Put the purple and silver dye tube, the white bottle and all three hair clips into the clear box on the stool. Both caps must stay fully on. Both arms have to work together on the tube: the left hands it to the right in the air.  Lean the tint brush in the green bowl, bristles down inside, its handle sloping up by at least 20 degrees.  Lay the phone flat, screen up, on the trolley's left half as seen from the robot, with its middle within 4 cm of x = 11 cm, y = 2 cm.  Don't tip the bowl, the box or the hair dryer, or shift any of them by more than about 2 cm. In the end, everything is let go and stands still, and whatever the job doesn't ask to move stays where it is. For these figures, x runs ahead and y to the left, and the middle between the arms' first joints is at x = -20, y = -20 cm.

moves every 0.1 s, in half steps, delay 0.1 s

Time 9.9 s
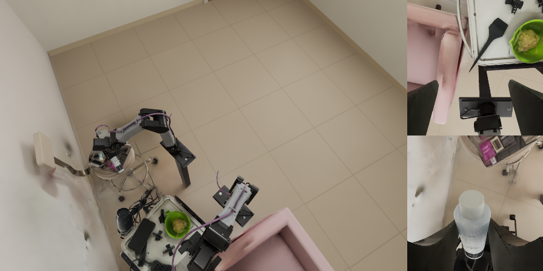C565 R366825370453586518575528560035 L499760240469590469430501572087

R446632573461552486490
R429618571460554493490
R416606570462554497490
R415606571462556497490
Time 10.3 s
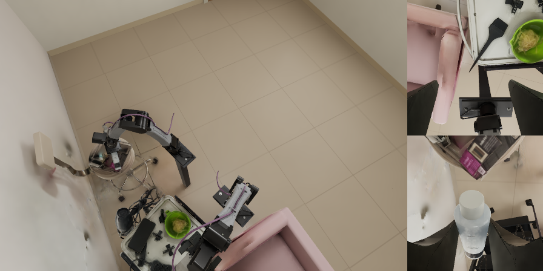C565 R358850384468594514591526532035 L499760240469590469430501572087

R417610573462556497490
R418612574463556496490
R420612575463556496490
R428612569466554496490
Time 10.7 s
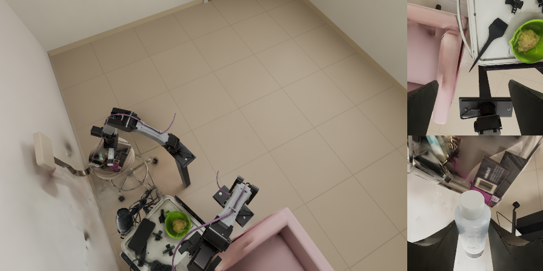C565 R345871398476597506597524500035 L499760240469590469430501572087

R433614564469552496490
R452612540474538498490
R468610520483526501490
R486594501489514500490
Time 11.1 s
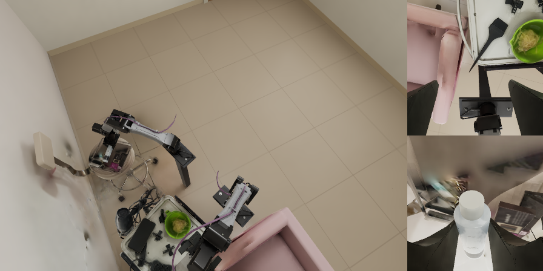C565 R337892408480598500595519477035 L499760240469590469430501572087

R491580495493510502490
R491558498494506503490
R487546499496506504490
R486524501497504506490
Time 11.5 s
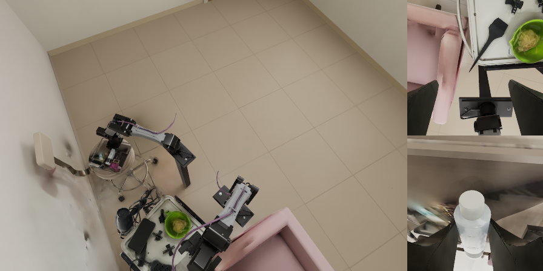C565 R337905407482598498595517474035 L499760240469590469430501572087

R489508500497504506490
R489500500499504504490
R489498500
R489498500
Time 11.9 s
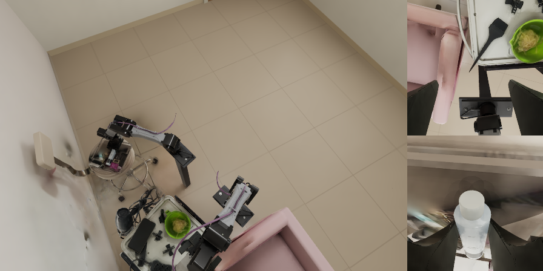C565 R337906407481598498595518474035 L499760240469590469430501572087

R492498500
R493500499
R496500499
hold
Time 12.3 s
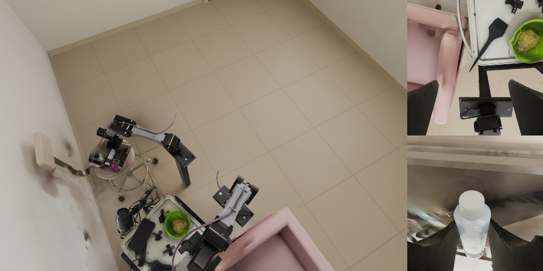C565 R336906407480598498594519472035 L499760240469590469430501572087

hold
hold
hold
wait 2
R500500500500500500514 L502518504499506501460
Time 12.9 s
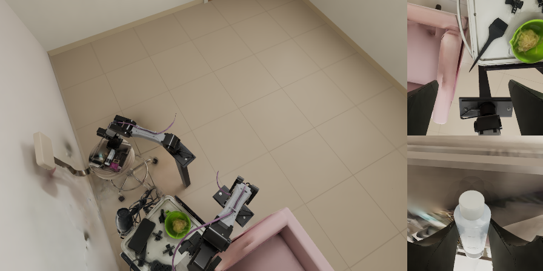C565 R336906407480598497594519472035 L499760240469590469430501572087

R500500500500500500511 L503538508497512503460
R500500500500500500508 L506564520497524506464
L510574528493532510486
R497472506501500501500 L513594536493542513492
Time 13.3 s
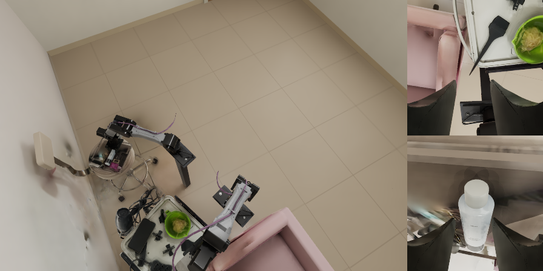C565 R335905407479598496594519472045 L500772241466589471436500577035

R492442512502500504500 L513612539492548514500
R502400510 L510626542494554516500
R502356513505500507500 L509630544494558516500
R521328489507492510500 L505626542492560517500
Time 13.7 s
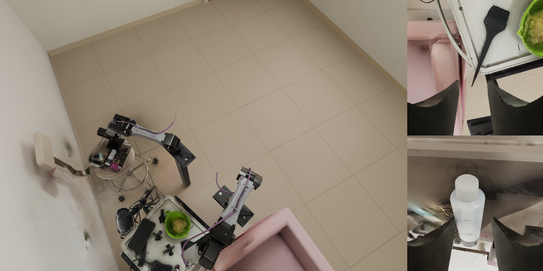C565 R339899405482598495595516472045 L504795246455587478454498589034

R544326461509482508500 L500622541491560516500
R561352442516464509500 L487602529491550516500
R558380431526448513500 L477584519492538514500
R550394429538434521500 L471558508495524512500
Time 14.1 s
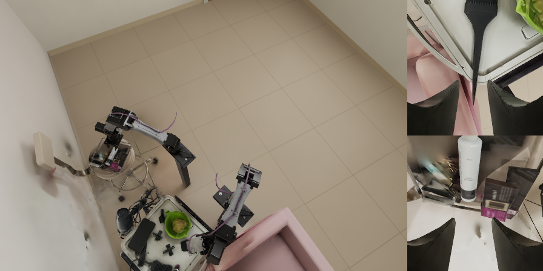C565 R346875399474597498595525484045 L504815251446583487476500597034

R543394436545428525500 L471546508500514506500
R539390446551424528500 L479524508502510504500
R540388450553424528500 L486510509502506504500
R550392448555424526500 L490502505502504504500
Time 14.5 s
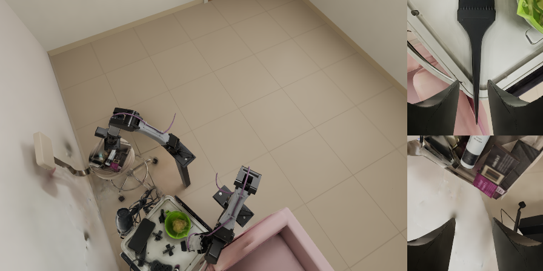C565 R351858388457590505588541525045 L502821251445583489480500598034

R560400447556424522500 L490500505500504506500
R571410446554424518500 L490498505500504506500
R580416446556426516500 L490498505500504506500
R576414447554428518500 L492496503
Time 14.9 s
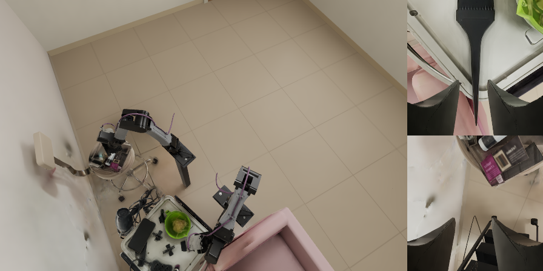C565 R360843377443582505565540565045 L501822251444582489480499598034

R567410448552430521500 L494498503
R560406447549432521500 L496498502
R562408448549434521500
R564414448547436519500
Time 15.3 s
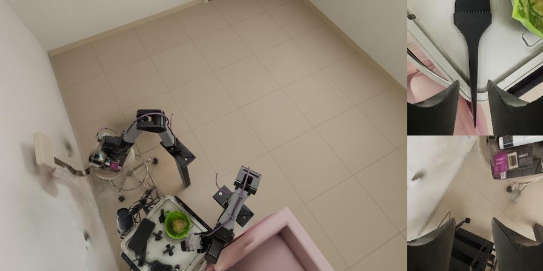C565 R368827365432573499531530590045 L501822252442581490481498598034

R566420449547438519500
R561432458543444518500
R554442465542450517500
R543460480534462513500
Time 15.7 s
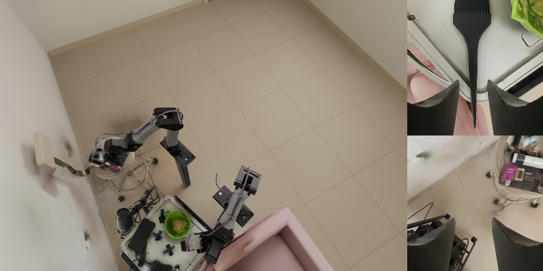C565 R376812355425566489498514599045 L501822252442581490482499598034

R536472487530470509500
R525486499520482505500
R517494505513490504500
R512496508510496504500
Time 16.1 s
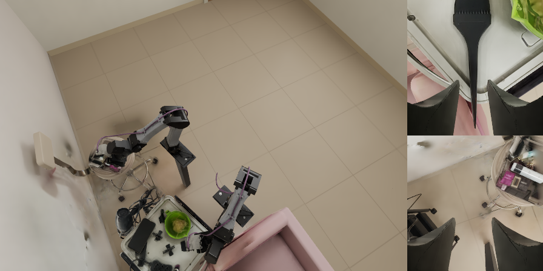C565 R379809352425564486485505599045 L501822252442581490482499598034

R513498507509498502500
R512498505507498501500
R512498505
R509500505
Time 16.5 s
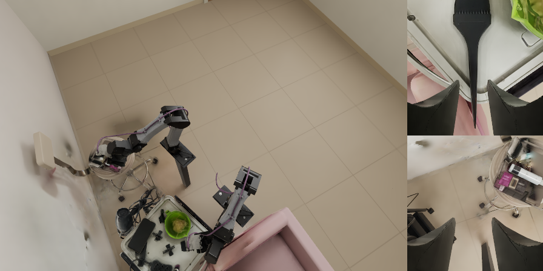C565 R379808353424564486484503599045 L501821252442581490482499598034

R509504505
R507508504
R506508503
R503504500
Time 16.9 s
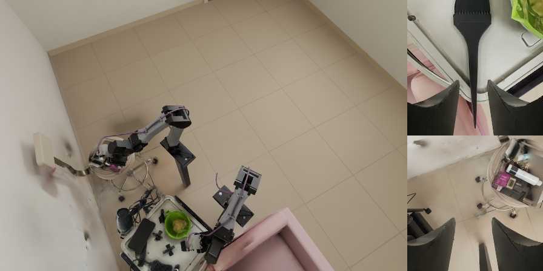C565 R380808353424564487484501599045 L501821252442581490482499598034

R503504500
hold
hold
hold
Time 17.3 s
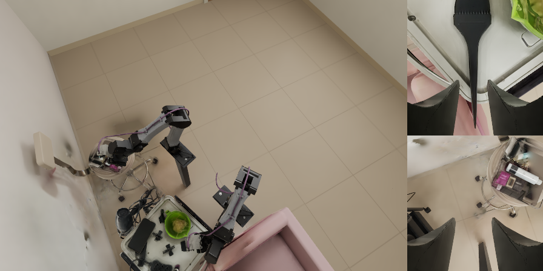C565 R380809353424564487484501599045 L501821252442581490482499598034

hold
L496510499
L491520498
L486536501
L486552503507496495500
L489558506510494493500
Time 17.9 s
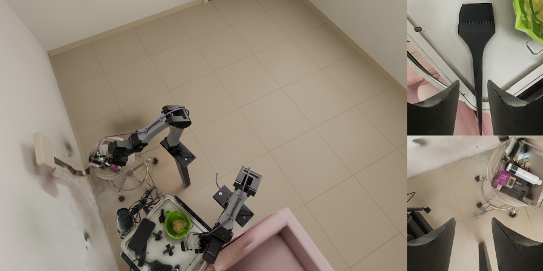C565 R380809353424564487484501599045 L497824249440579488485504599034

L493556507511494494500
L496548507511492494500
L499542507511492494500
L500534508510494493500
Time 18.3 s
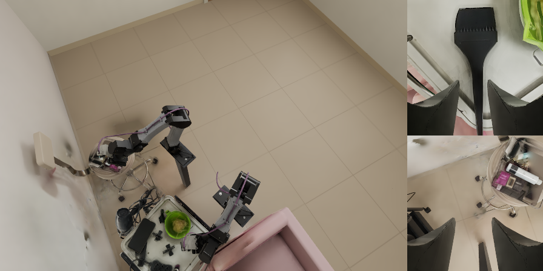C565 R380809353424564487484501599045 L494830249440579488484503599034

L502528507508494494500
L505522507508494494500
L507518507508494494500
L509518505507494495500
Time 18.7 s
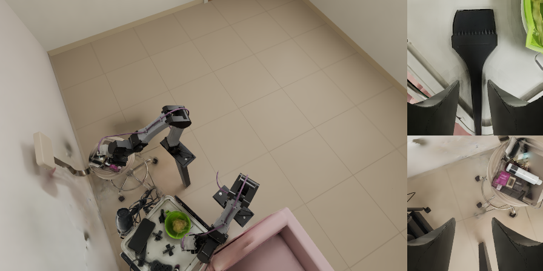C565 R380809353424564487484501599045 L493831249441580489484502599034

L509516505507494495500
L507516507507494495500
L507512507507494495500
L504508504
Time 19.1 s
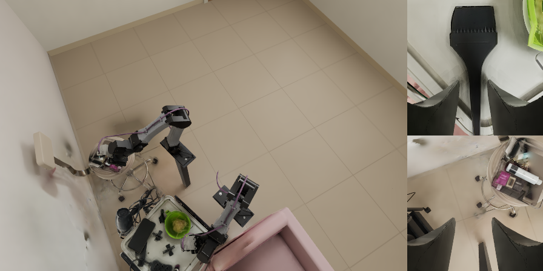C565 R380809353424564487484501599045 L494833250442581489482500598034

L501504501
hold
hold
hold
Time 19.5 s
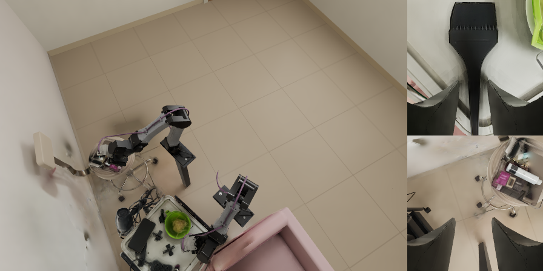C565 R380809353424564487484501599045 L494834250443582489481499598034

hold
L500500500500502500466
L500498500500502500466
L500498500499502501484
L500498500499502501484
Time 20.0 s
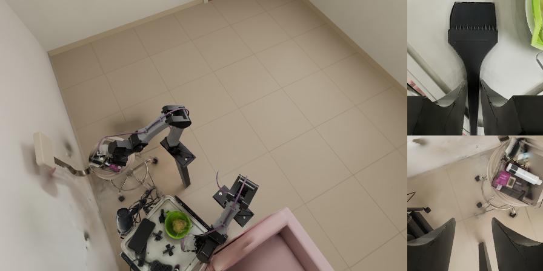C565 R380809353424564487484501599045 L494834250443582490481499598017

L500498500500500500484
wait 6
L488468478490500507490
L477436457482500511490
L474392446481500512490
L471356437479500514490
L451330474485510508490
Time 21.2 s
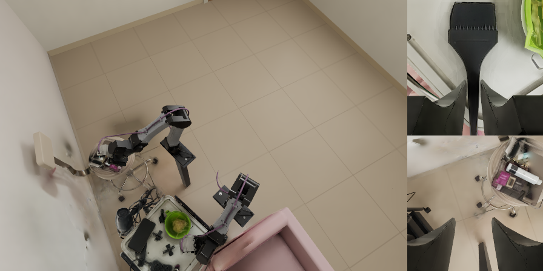C565 R380809353424564487484501599045 L493823248443581489481500598017

L431320513492520503490
L416342559501510484490
L417370587507490466490
L439448602509478446490
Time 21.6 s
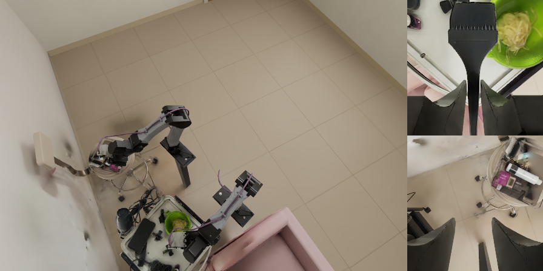C565 R380809353424564487484501599045 L482798260451587500495497600017

L459514601506472432490
L504576566500462435490
L531600531495454446490
L524598498489458474490
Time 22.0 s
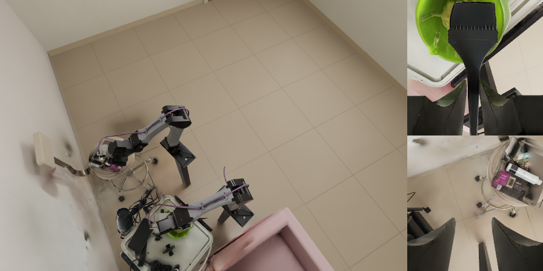C565 R380809353424564487484501599045 L480805276485599504486494599017

L501594484487468491490
L488574483489482500490
L490562488493488502490
L497540492496492499490
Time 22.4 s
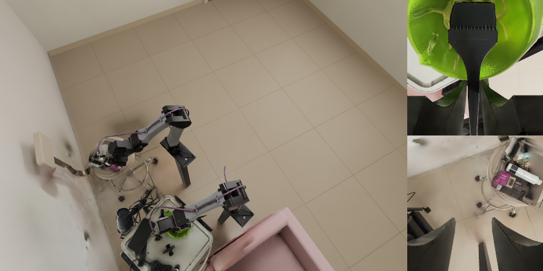C565 R380809353424564487484501599045 L479818275486599498475498597017

L501524493497494497490
L501514493496496499490
L498512493496496499490
L498510493496496499490
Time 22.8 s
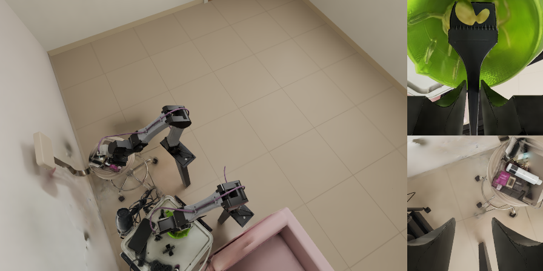C565 R380809353424564487484501599045 L480820275486599498475498597017

L498508493496496499490
L500508494
L501506496
L501504499
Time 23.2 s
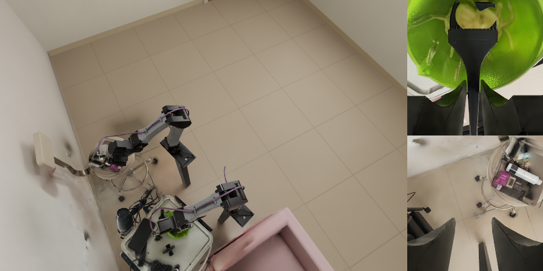C565 R380809353424564487484501599045 L479821274487599497473500596017

hold
hold
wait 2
L500500500500500500514
L500500500500500500514
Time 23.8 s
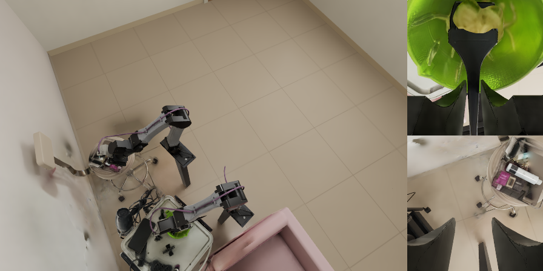C565 R380809353424564487484501599045 L480821274487599496473500596018

L500500500500500500512
hold
hold
hold
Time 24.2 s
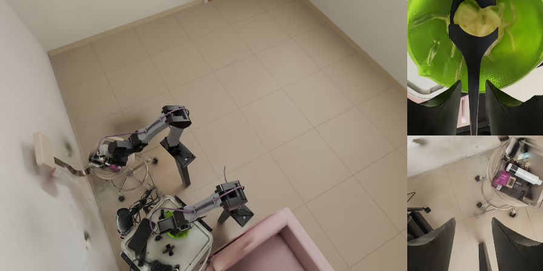C565 R380809353424564487484501599045 L480821274487599496473500596029

L490480496498500509500
L480460492495500517500
L472436483491496527500
L465412473487492537500
L468416455485478540500
L474428440485464537500
L485450431486450530500
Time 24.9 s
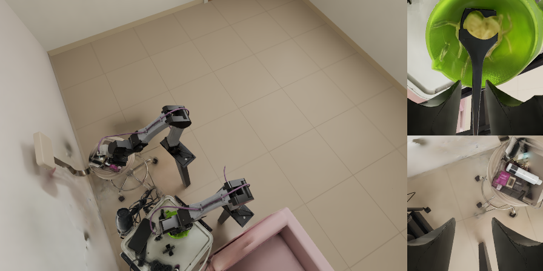C565 R380809353424564487484501599045 L476813269472595488465501594029

L494468429487440526500
L500484429483432525500
L508498429480426522500
L510508425473422524500
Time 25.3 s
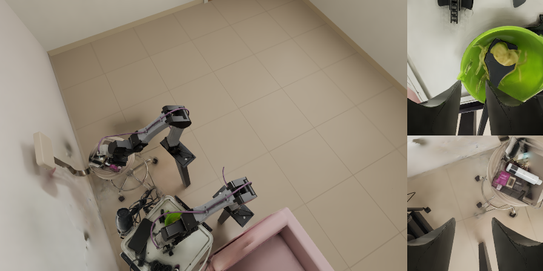C565 R380809353424564487484501599045 L473812259466589471439502579029

L509512416466420525500
L511512409460418526500
L513512403456418527500
L513520400460426523500
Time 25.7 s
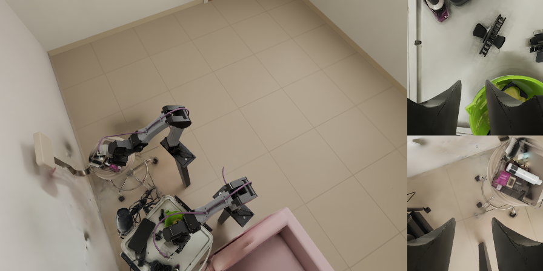C565 R380809353424564487484501599045 L470815246468574441413501550029

L519532403467434518500
L518534421478454509500
L519536438487470502500
L517522464494484497500
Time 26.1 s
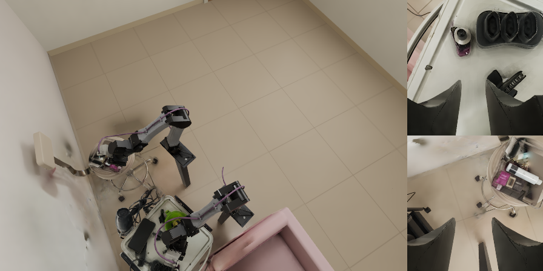C565 R380809353424564487484501599045 L470821233478562425404498526029

L515510481497492497500
L511498488499494499500
L511496488
L511496488
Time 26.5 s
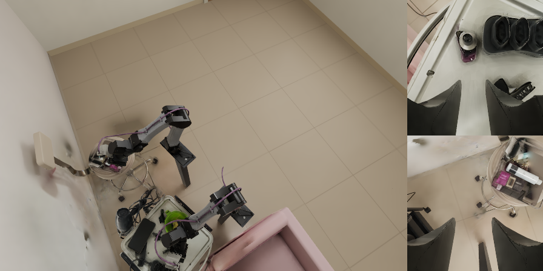C565 R380809353424564487484501599045 L470823232480562424403499525029

L509496490
L507496493
L504496496
L501496496
